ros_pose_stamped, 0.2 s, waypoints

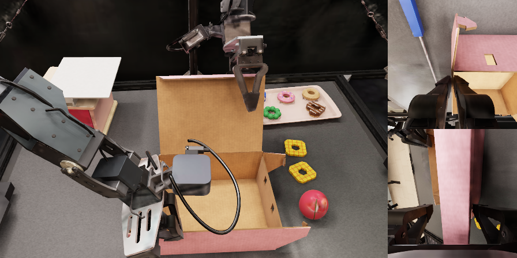R 111 -73 179, -63 1 -78, 78 -6 -63, 63. L -64 60 72, -2 -51 -86, 100 -3 0, 2. Camera -314 55 530, 73 -6 -69, -8 -100 0
right_pose: {position: {x: 0.1113, y: -0.0725, z: 0.1785}, orientation: {x: -0.689, y: -0.644, z: 0.239, w: 0.232}}
right_gripper: {position: 0.0626}
left_pose: {position: {x: -0.0636, y: 0.0602, z: 0.0717}, orientation: {x: 0.692, y: 0.672, z: -0.190, w: 0.182}}
left_gripper: {position: 0.0024}

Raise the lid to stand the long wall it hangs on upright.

right_pose: {position: {x: 0.0947, y: -0.0691, z: 0.1835}, orientation: {x: -0.672, y: -0.657, z: 0.240, w: 0.242}}
right_gripper: {position: 0.0630}
left_gripper: {position: 0.0000}
